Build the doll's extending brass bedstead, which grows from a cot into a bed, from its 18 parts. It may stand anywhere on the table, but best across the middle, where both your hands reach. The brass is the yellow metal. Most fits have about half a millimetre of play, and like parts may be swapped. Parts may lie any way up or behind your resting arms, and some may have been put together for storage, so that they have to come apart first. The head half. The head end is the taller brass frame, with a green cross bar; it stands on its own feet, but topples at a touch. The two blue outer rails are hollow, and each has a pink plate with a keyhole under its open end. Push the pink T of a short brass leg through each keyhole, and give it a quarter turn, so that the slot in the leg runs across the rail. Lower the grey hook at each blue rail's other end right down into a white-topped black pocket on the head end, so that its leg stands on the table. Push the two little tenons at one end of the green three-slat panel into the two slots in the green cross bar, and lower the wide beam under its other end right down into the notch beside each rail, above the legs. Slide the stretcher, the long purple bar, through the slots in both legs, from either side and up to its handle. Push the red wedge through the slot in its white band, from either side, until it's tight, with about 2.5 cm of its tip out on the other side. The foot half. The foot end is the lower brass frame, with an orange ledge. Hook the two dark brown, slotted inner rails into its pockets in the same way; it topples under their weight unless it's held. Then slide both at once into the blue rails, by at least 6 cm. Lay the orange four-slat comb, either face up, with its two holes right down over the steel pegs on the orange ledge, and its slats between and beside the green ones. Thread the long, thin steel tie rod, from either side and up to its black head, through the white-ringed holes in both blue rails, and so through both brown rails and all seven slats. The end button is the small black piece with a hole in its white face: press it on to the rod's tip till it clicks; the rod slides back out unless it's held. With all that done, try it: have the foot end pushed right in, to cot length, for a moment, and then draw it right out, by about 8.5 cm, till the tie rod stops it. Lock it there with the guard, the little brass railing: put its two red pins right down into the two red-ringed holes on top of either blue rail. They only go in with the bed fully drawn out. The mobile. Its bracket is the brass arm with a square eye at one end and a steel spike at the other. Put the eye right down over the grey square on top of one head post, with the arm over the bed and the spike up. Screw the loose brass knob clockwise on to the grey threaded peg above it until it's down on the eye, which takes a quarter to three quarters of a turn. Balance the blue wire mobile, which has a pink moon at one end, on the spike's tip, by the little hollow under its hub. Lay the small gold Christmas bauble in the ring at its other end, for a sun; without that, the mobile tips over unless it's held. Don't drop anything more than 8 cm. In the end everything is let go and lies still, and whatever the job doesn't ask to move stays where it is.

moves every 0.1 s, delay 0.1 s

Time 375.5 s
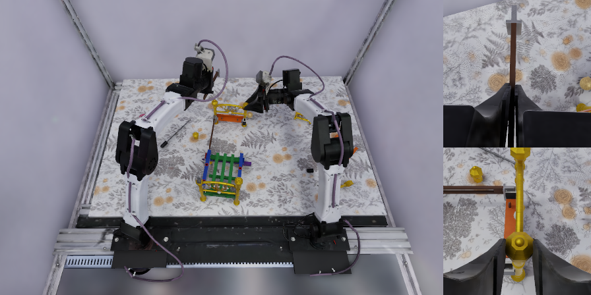C560 R516704417403522512512497599025 L489683429534545582594488468005

L526468424498477494496
L524487421497479496496
L523510425497481499496
L523524431498484502496
